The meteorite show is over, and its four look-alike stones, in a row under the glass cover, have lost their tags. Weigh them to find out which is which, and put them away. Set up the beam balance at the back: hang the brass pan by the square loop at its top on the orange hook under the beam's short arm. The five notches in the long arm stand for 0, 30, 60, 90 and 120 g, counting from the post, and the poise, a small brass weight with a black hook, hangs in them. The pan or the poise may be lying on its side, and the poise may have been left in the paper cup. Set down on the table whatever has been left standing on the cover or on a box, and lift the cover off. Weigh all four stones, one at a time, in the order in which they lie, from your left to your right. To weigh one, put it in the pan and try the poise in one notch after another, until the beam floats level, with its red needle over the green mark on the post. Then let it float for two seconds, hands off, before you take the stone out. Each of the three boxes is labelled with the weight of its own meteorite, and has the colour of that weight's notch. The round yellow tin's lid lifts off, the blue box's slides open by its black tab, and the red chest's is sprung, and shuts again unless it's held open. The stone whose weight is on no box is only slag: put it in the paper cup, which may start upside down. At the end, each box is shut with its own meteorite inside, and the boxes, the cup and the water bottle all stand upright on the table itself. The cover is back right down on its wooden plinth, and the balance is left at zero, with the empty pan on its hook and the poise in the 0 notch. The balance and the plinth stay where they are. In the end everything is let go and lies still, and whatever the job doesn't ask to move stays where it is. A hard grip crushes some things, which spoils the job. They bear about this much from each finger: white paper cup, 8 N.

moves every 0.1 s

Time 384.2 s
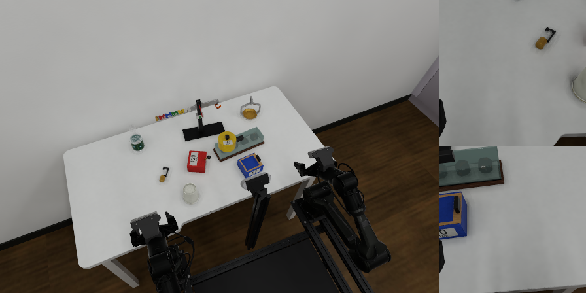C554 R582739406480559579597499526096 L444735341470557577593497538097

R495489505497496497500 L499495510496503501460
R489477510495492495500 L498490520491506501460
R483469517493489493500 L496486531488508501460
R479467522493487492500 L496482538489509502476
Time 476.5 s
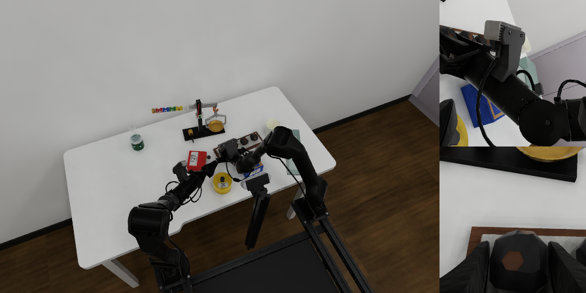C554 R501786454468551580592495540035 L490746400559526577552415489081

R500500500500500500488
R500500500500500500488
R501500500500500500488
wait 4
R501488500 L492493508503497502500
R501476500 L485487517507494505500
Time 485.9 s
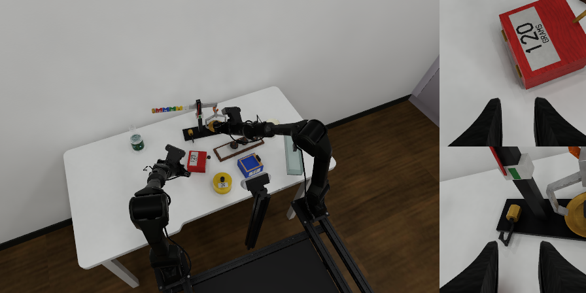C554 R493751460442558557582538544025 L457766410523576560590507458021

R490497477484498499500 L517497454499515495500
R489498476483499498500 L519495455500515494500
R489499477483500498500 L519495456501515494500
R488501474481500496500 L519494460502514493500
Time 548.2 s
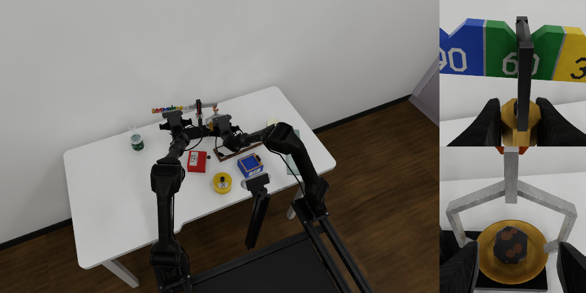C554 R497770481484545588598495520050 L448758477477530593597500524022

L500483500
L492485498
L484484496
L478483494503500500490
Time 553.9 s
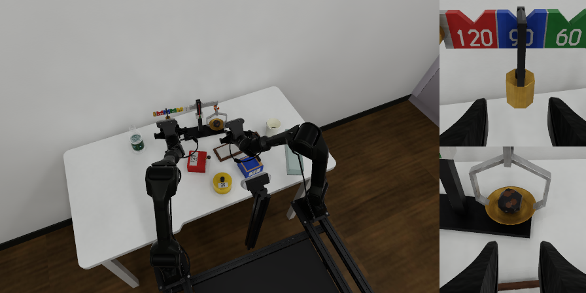C554 R509758459475552582595497530025 L443759466476528593597499525039

R526497465494493498500
R526499466494494498500
R528503467494494498500
R529506467494494498500
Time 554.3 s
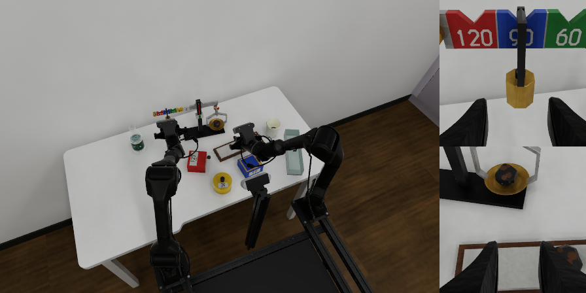C554 R518756448472556578593498536025 L443759466476528593597499525039

R530508468494494498500
R530512470494495497500
R531515472493496497500
R531517473493496496500
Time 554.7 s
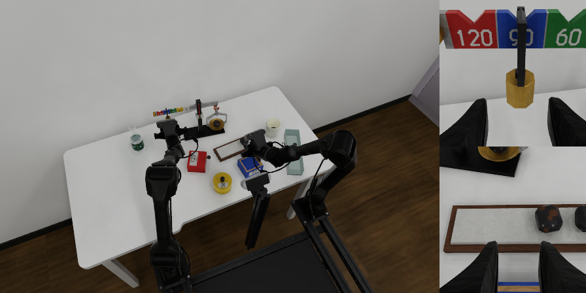C554 R529759439470561573592498539025 L443759466476528593597499525039

R530519476493497495500
R528520481494498495500
R524519485494499495500
R519517488495499496500
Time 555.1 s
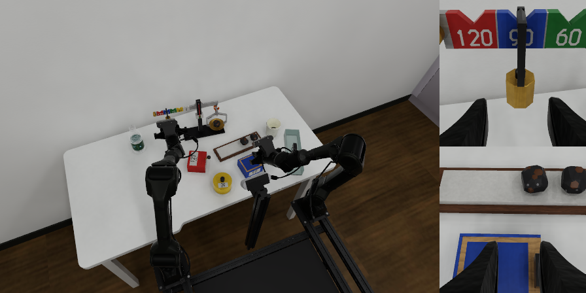C554 R538764433472567569591496541025 L443759466476528593597499525039

R515514491496499497500
R512512493496500497500
R510511495497500497500
R508510496497500497500
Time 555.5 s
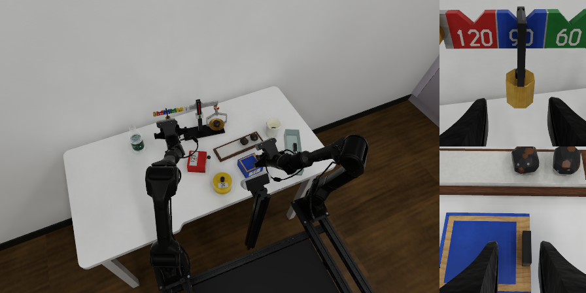C554 R542768431474569567591495541025 L443759466476528593597499525039

R508509496497500498500
R507509497497500498500
R507509497497500498500
R507509497497500498500
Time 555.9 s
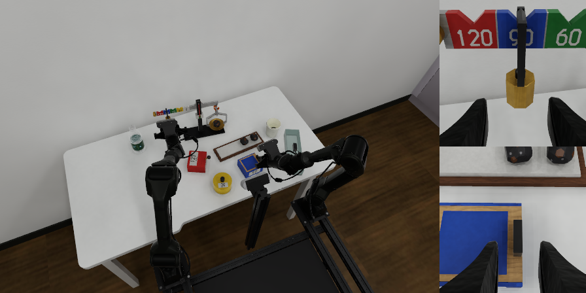C554 R544770430476571566592494540025 L443759466476528593597499525039

R504507497
R502505497
R501504498
R500504498
R500504498
R500504498
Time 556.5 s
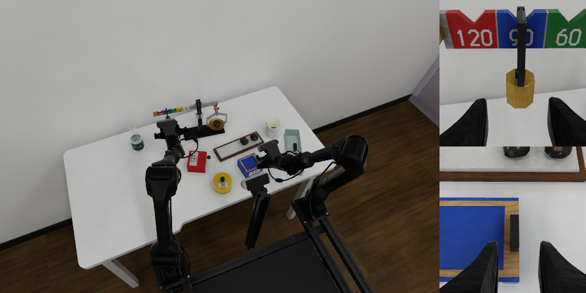C554 R545770430476572565592494540025 L443759466476528593597499525039

R500503499
R500503499
R500502499
hold
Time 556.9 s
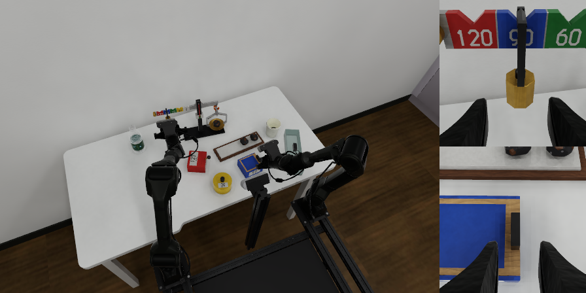C554 R545771430476572565591494540025 L443759466476528593597499525039

hold
R497509506
R494516512
R492518514
R490515514
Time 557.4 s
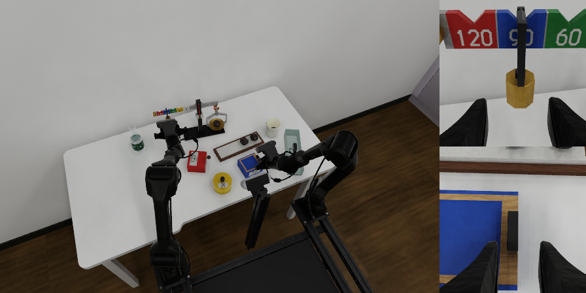C554 R544777432477574563591493541025 L443759466476528593597499525039

R490511514
R490508515
R493502513503501502500
R495498509503501502500
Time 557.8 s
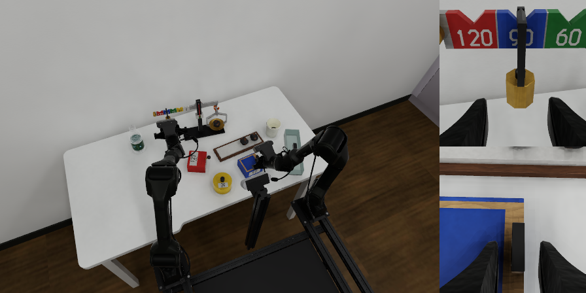C554 R542780435476574563591494541025 L443759466476528593597499525039

R506498509
R514498511
R521499514
R525499513
